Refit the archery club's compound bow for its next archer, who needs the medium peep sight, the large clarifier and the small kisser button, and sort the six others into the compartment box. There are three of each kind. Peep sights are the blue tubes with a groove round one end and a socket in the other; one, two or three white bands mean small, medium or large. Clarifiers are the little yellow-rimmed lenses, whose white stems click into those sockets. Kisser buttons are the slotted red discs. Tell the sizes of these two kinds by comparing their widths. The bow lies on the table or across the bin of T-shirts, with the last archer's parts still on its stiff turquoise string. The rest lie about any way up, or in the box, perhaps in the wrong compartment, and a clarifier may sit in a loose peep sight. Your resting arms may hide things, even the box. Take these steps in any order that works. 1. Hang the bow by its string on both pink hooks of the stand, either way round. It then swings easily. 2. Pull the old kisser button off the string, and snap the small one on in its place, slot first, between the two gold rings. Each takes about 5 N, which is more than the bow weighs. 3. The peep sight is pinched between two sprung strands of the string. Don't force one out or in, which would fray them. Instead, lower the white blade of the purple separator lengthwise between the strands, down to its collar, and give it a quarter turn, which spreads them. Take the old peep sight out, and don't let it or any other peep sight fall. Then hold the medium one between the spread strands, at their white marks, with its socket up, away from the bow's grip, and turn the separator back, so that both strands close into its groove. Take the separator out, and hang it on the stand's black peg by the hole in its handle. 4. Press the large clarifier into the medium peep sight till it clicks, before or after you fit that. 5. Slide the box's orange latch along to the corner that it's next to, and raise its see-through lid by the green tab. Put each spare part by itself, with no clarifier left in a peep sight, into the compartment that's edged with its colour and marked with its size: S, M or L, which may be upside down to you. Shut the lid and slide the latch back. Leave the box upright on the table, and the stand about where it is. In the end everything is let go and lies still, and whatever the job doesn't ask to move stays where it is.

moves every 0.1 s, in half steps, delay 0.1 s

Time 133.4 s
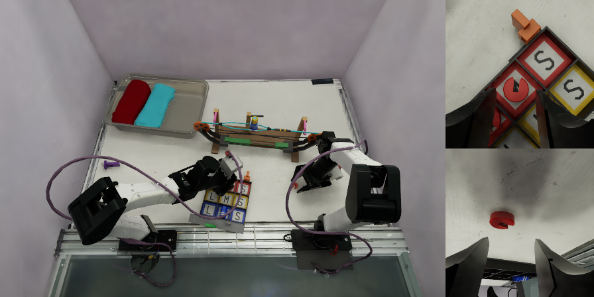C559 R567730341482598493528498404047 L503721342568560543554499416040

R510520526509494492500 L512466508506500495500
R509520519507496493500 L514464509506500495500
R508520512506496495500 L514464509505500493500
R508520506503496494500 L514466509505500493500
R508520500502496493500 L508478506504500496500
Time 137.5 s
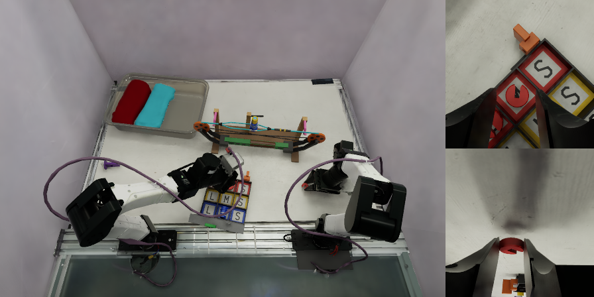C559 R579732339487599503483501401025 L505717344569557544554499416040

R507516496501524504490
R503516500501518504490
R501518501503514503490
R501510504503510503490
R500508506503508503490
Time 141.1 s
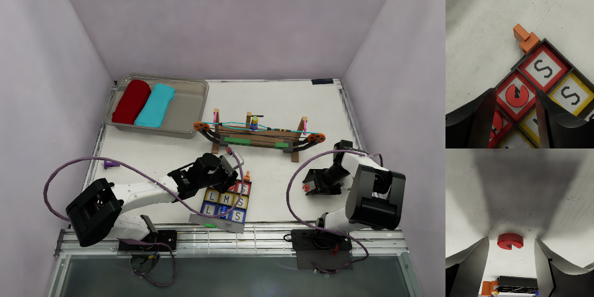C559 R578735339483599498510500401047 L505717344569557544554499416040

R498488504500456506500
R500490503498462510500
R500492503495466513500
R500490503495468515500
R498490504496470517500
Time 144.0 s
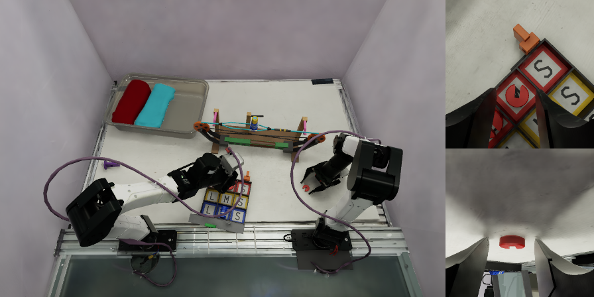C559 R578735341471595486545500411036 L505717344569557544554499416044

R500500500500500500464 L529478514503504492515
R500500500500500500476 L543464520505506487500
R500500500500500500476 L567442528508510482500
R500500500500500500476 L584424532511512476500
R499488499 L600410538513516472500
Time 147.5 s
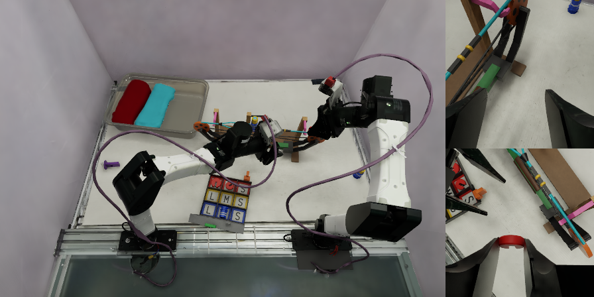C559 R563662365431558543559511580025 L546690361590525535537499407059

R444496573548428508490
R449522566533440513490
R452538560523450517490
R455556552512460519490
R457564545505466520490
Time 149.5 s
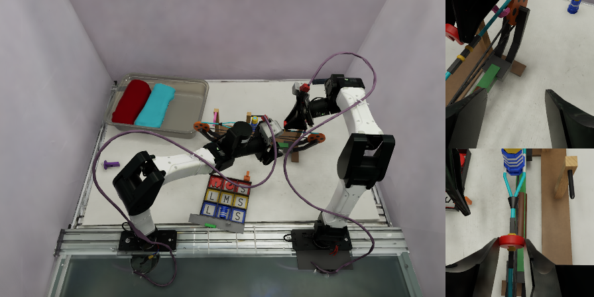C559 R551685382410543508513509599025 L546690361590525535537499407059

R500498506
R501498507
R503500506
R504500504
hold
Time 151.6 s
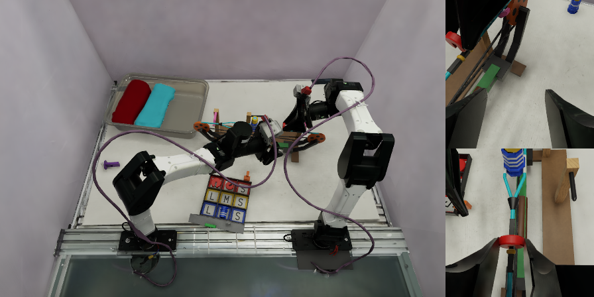C559 R551687382408538509513509599025 L546690361590525535537499407059

hold
R501496499
R501496499
R501496499
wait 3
R496498496
R492498494500498500490
R492498494
R494494497
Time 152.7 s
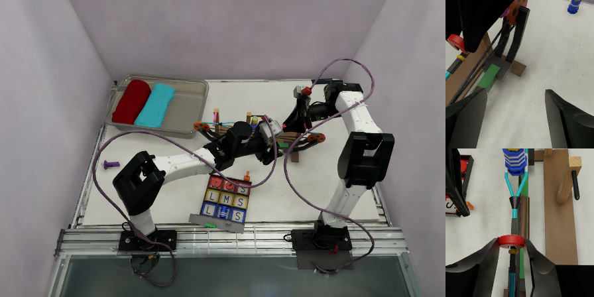C559 R551688382408537509514510599025 L546690361590525535537499407059

R497494497
R497494497
R496494498
R496494498
R497494497
R497496497
R497496497
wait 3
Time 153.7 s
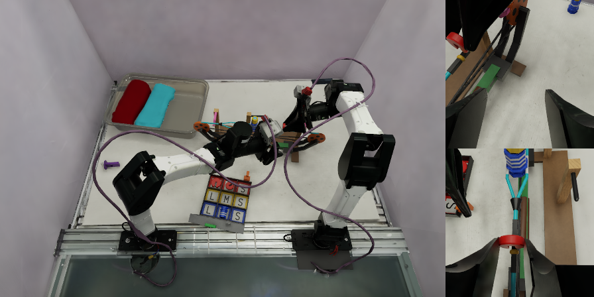C559 R550687382408537509513509599025 L546690361590525535537499407059

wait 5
R500506503
R500512503501500501490
R500514503
R501518504
R501514507
R502514509
R502512509
R504512507
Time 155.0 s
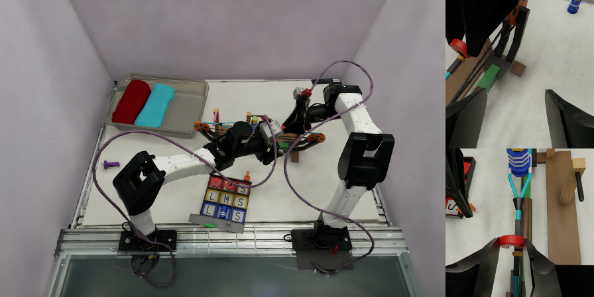C559 R550688381407536509513510599025 L546690361590525535537499407059

R504512507
R504512507
R504512507
R504512507
R504512507
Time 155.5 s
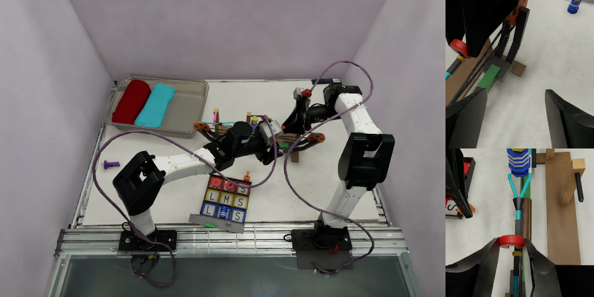C559 R550688381407535509513510599025 L546690361590525535537499407059

R504512504
R504512504
R504512504
R504512504
R504512504
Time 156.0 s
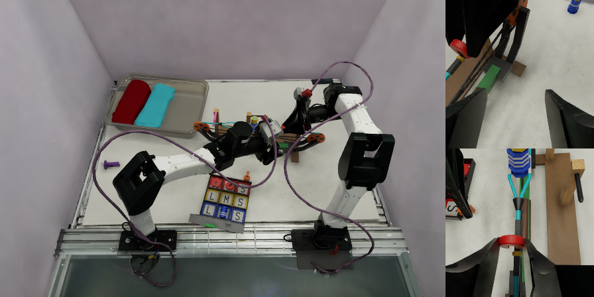C559 R550688381407535509513510599025 L546690361590525535537499407059

R504512504
R504510504
R504512504
R504510504
R504510504
R504508504
R504506504499498496490
R504506507
R504504507
R508504512497500494490
R509502513
R508494509
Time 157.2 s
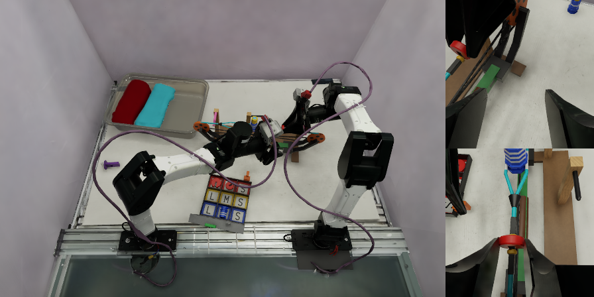C559 R550690382407536509512508599025 L546690361590525535537499407059

R508494509
R508494509
R508494509
R508494509
R507494507
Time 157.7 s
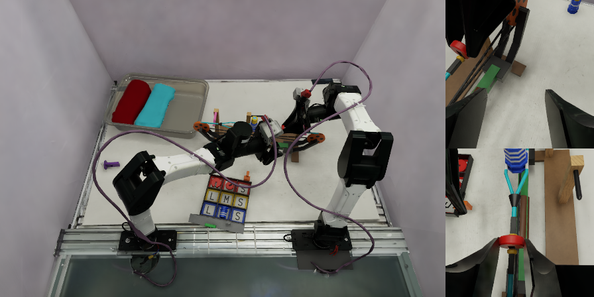C559 R550690382407536508512511599025 L546690361590525535537499407059

R505494506
R504496504
R501496504
R501496504
R501496504
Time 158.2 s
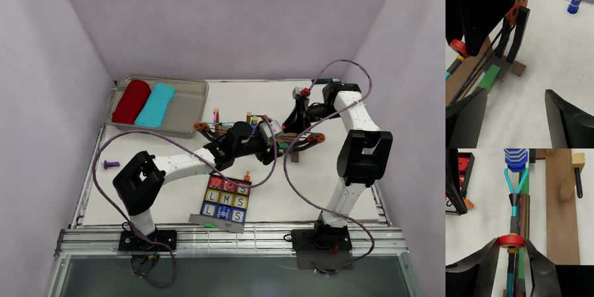C559 R550690382408538507512511599025 L546690361590525535537499407059

R501496504
R501496504
R501496504
R500496503
R500496503
R500496503
R500496503
R501502504504502502490
R501506504
R501510504
R500514503
R500518503
R500522500
R499524499
R500528497
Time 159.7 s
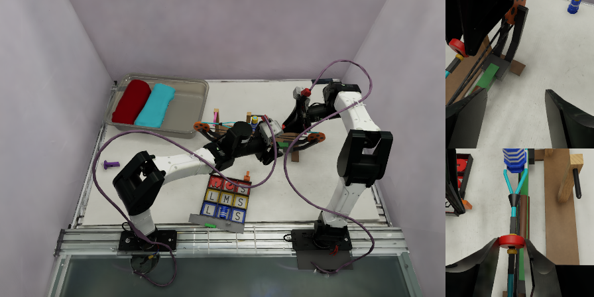C559 R550690383407536508513511599025 L546690361590525535537499407059

R500522497
R500518497
R500514497
R500512497
R499510496
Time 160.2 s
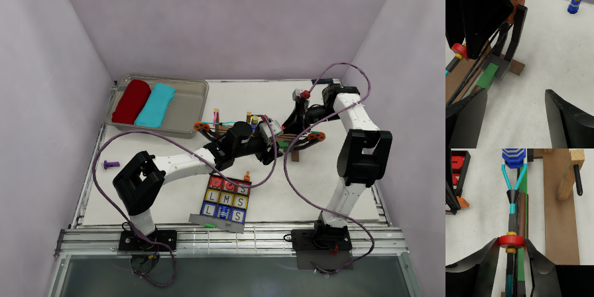C559 R551692383407537508513510599025 L546690361590525535537499407059

R499510496
R499508496
R499508496
R499508496
R500508497
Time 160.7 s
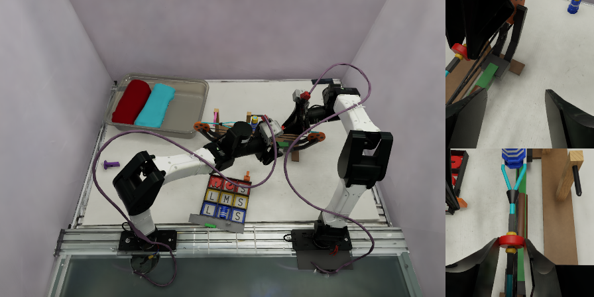C559 R550692383407536509513508599025 L546690361590525535537499407059

R500508497
R500508497
R500506497
R500508497
R500506497
R500506497
R500506497
R501506499
R503506497
R503506497
R500506497496500498519 L487498501499498501478
R500506497496500498519 L476498503497496503478
R500506497496500498518 L456498500497494506484
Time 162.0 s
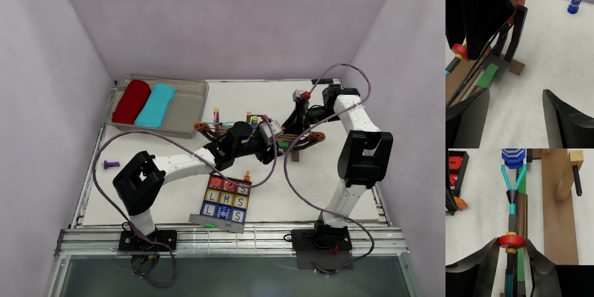C559 R551694384408538510513507599041 L546690361590525535537499407039

R497494494496500504500 L436496496497492508500
R495478488495500507500 L412490496495486513500
R496470487493500507500 L396486505492482515500
R502464485493500507500 L390480525488476522500
R508456485493498507500 L385484538483472529500
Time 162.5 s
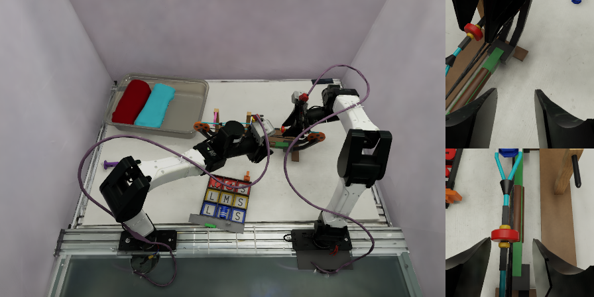C559 R552695383409539509513509599043 L534686361587530540542498409038

R516446488497500506500 L396484546482472530500
R522442491498500507500 L410468550485472528500
R520442490498500507500 L431454549489476521500
R519446491500498506500 L448450547492480518500
R513454493 L467458550494484514500
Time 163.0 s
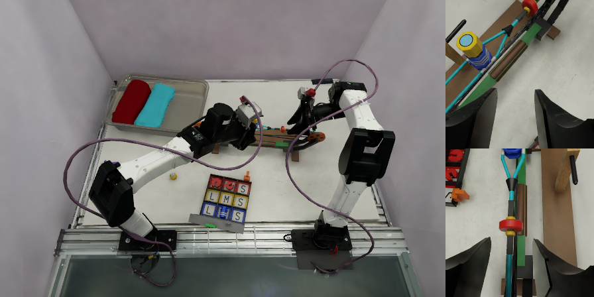C559 R556689383408539509513509599043 L521679370575544550556497417038

R512458495501500504500 L482474554494486514500
R506464495 L495498554492488512500
R500470494 L499508550492490512500
R497472494 L500506541495494510500
R496474496 L499496534498494504500
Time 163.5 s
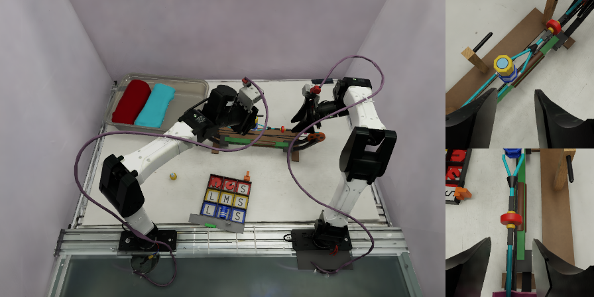C559 R558687383408539509513509599043 L522675379570549552561498421038

R496474496 L493492525
R496474496 L491494517
R497474497 L490494512
R496478498 L490496512
R496484498 L490496512
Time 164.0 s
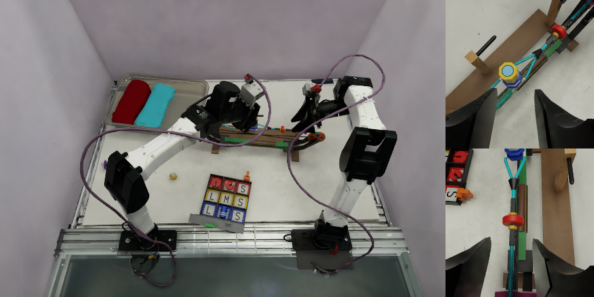C559 R558685383408539508513509599043 L523674381569549553561498421038

R497490500 L490496512
R497490500 L491496511
R497492500 L494498508
R499492501
R499492501
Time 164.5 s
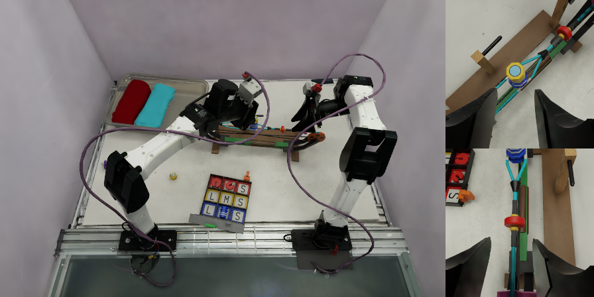C559 R558685382408538508513510599043 L521674382568549554563498422038

R499494501
R499496501
hold
hold
hold
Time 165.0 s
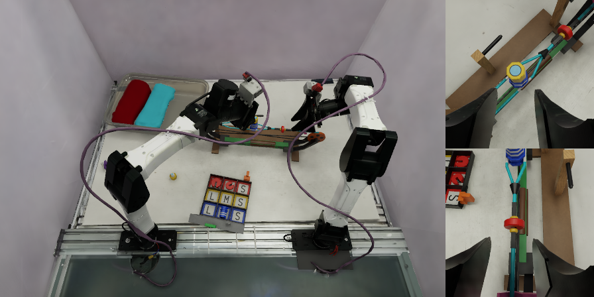C559 R558684382408537509513509599043 L521674382568549554563499422038

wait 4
L510504502
L520510504
L529520508501500499500
L536528513
L536530516
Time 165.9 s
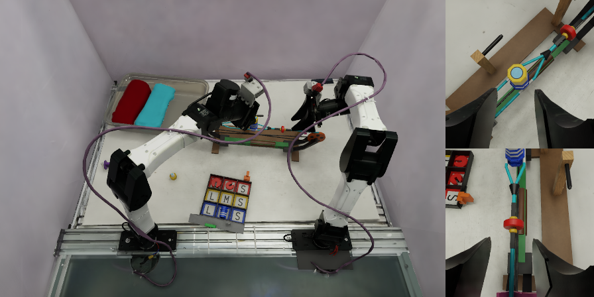C559 R558684383408537509513508599043 L523677384567551554563499423038

L539528513503502494500
L534520507503502494500
L528516501
L523510495
L519506494
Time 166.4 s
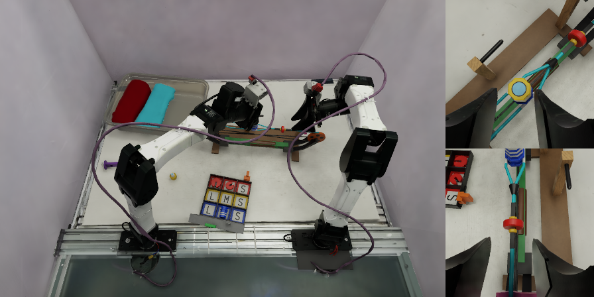C559 R558684383408537509513508599043 L526681387567550555563499423038

L516508491
L515512489
L513514488
L512514489
L512516489
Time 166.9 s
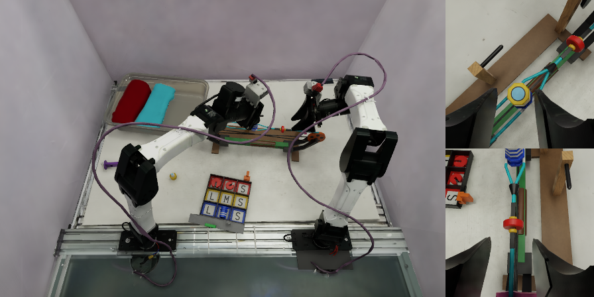C559 R558684383408537509513508599043 L527680387568548555563500422038

L505516493
L500510497
L499504499
hold
hold
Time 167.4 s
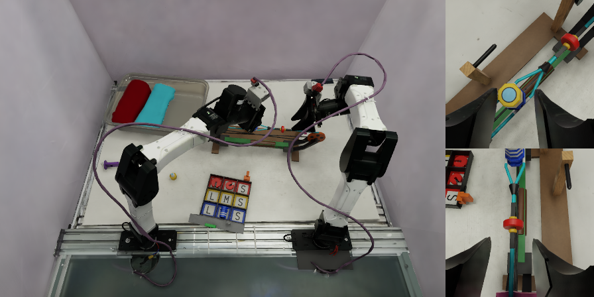C559 R558684383408537509513508599043 L528682386568549554563499422038

hold
L497496503499502501494
L493494504499502501494
L494494505499502501489
L493492507501502501489
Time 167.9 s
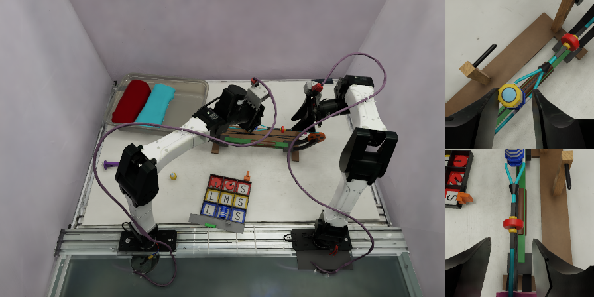C559 R558684383408537509513508599043 L528683386568549554563499422031

L496492504500502503489
L496492504501502501489
L496492504500502503489
L494492503500502503489
L494486503500502503494
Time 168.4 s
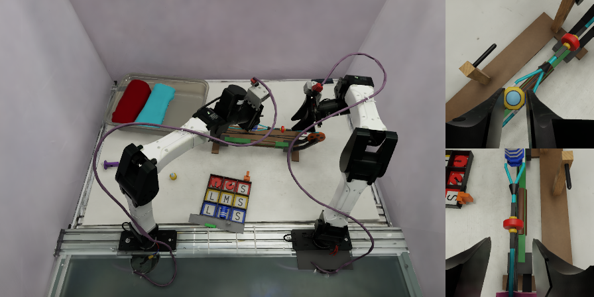C559 R558684383408537509513508599043 L528683386568549554563499422021

L493480501499502501494
L494472500499502501494
L496464498499502501504
L497456500
L499446501
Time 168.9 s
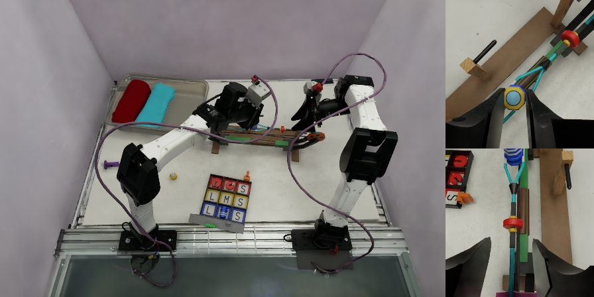C559 R558684383408537509513508599043 L527682386567554552563498422021

L500440503507502493500
L504434504510502491500
L501452501507502493500
L499464499506502495500
L497470500506502497500
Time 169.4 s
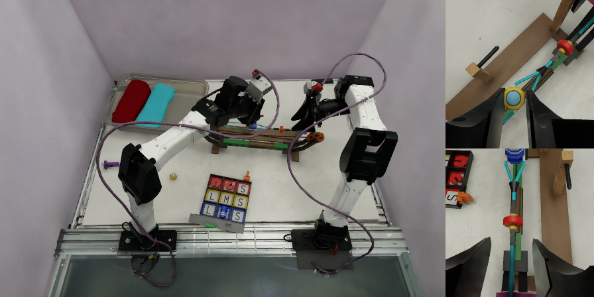C559 R558684383408537509513508599043 L528676386567552553563498422021

L497474500504502496500
L499474499504502496500
L499472499504500496500
L499474501506500497500
L497476500506500497500
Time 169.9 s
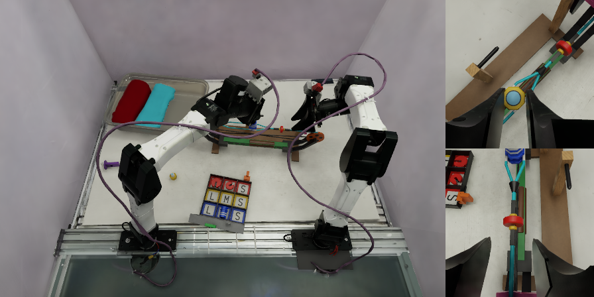C559 R558684383408537509513508599043 L528675386568551553562498422021

L497482500
L496488498
L496488498
L496490498
L497494500
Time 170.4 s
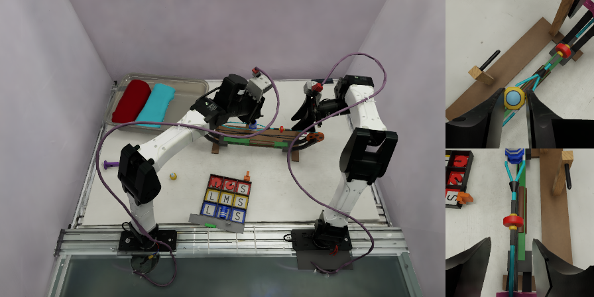C559 R558684383408537509513508599043 L528673386568550553562499422021

hold
L501506501
L501508501
L501508501
L500508503
L501508501
L501508501
L501508501
L501508501
L499502499497500503490
L499498496
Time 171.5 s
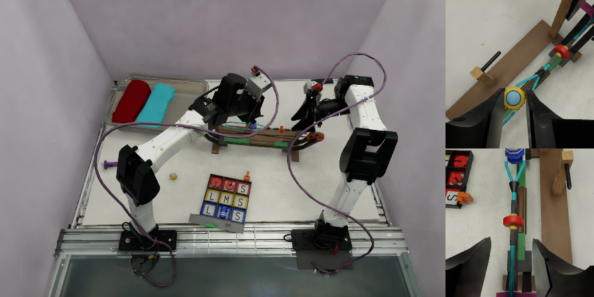C559 R558684383408537509513508599043 L527672386569549554562499422021

L498498486493502507490
L501496475491504511490
L500506459488506516490
L501524448485508522490
L500554429479512530490
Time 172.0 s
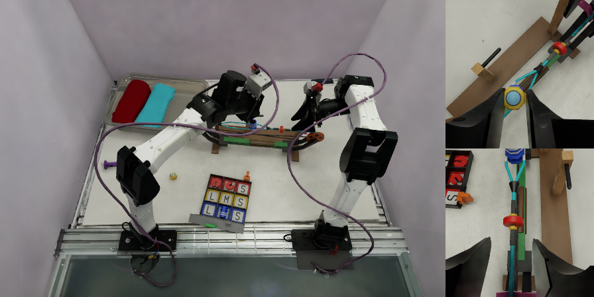C559 R558684383408537509513508599043 L526670384567553552562499421021

L501568418476514533490
L497580416477514534490
L494592416479514536490
L484610412479516539490
L474626404474516543490
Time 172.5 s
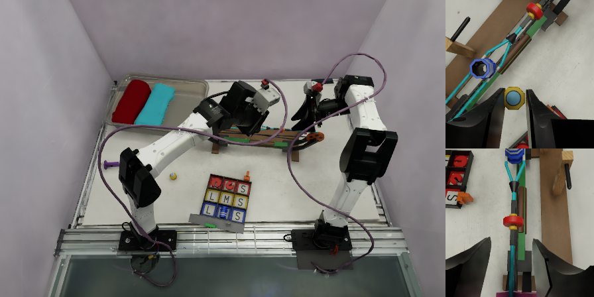C559 R558684383408537509513508599043 L527681370561568541555500416021

L461626398475518544490
L455612398477518543490
L448602396478518542490
L444592394480518540490
L437580395481518539490
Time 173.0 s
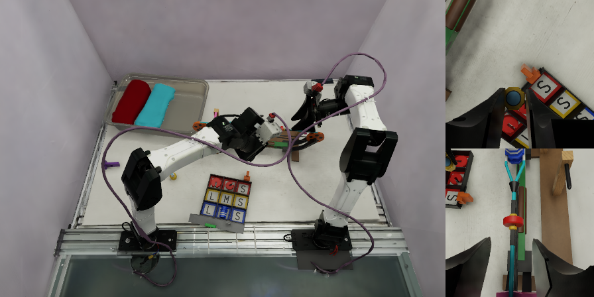C559 R558684383408537509513508599043 L520703353545586524546500411021

L432574399483518540490
L430566406484518539490
L429560413484516536490
L431552422487514533490
L432544429487514531490
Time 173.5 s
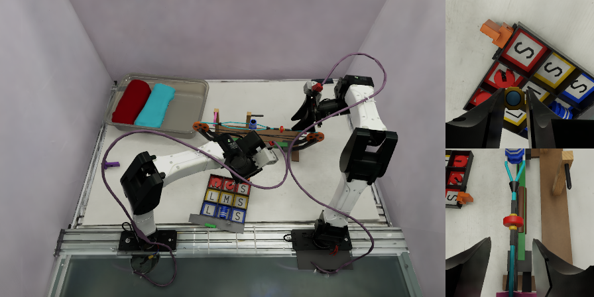C559 R558684383408537509513508599043 L511716338530595512537500407021

L443532441489512526490
L449526447491510522490
L454520456492508521490
L458516460492508518490
L466508469495506515490
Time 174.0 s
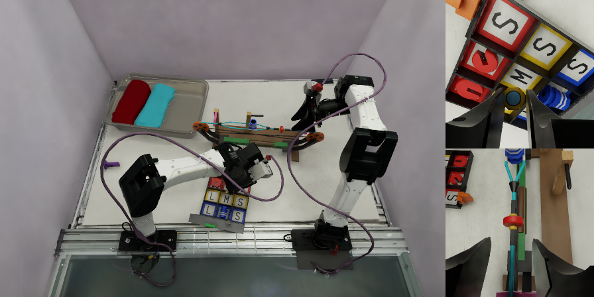C559 R558684383408537509513508599043 L505721332522597508533500406021

L470506473495504513490
L473504476495504513490
L473504476494504511490
L474504478494504511490
L474504478494504511490
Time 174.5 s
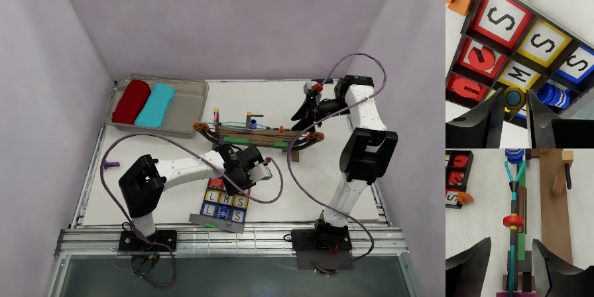C559 R558684383408537509513508599043 L505721331521597508532501405021

L475504479495504510490
L481502485497502508490
L489500491
hold
hold
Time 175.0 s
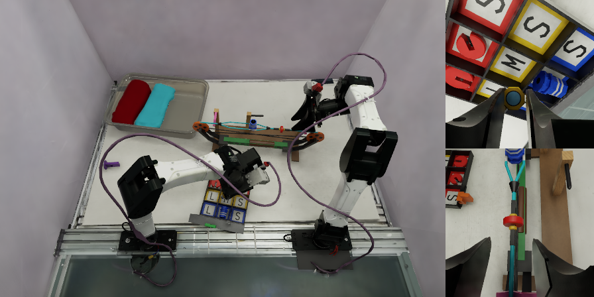C559 R558684383408537509513508599043 L501721328516599505531500405021

L504500504
L504500504
L506500503
L506500503
L506500503
L506500503
L506500503
L506500503
L507508505
L511514506502500496490
L511526509
L507538510502498496490
L500546506
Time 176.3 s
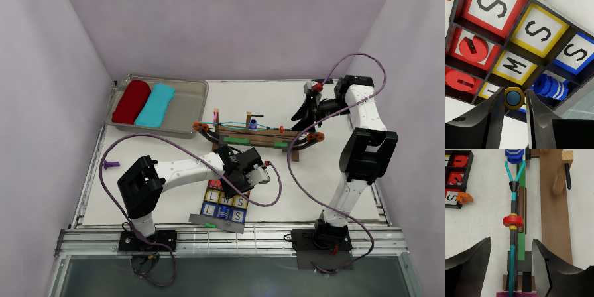C559 R558684383408537509513508599043 L503722329519598507531501405021

L494550503
L496548501
L497546503
L493544501497498506490
L490540501495498507490
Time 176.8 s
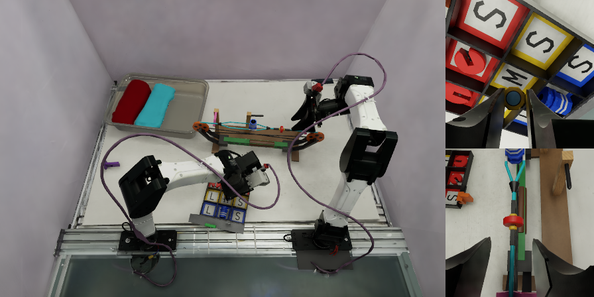C559 R558684383408537509513508599043 L503727329520598507531501405021

L492532500495498507490
L489528500497500506490
L490524498
L490522498
L490520498
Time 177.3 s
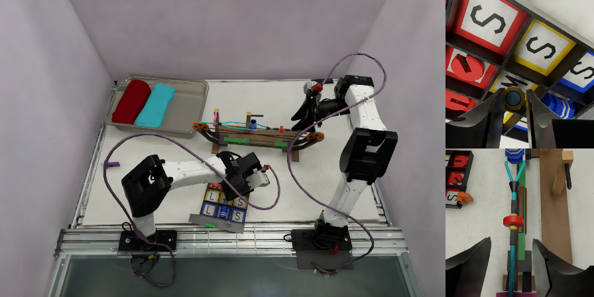C559 R558684383408537509513508599043 L503729329519598507531501405021

L489520500
L489518497
L492514500
L496506501
hold
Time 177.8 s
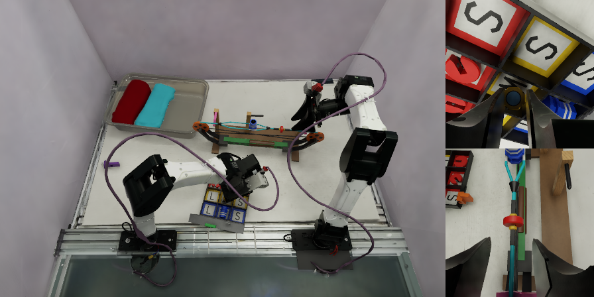C559 R558684383408537509513508599043 L502731329517598506531500405021

hold
hold
hold
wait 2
L499502501500500500514
L499502501500500500508
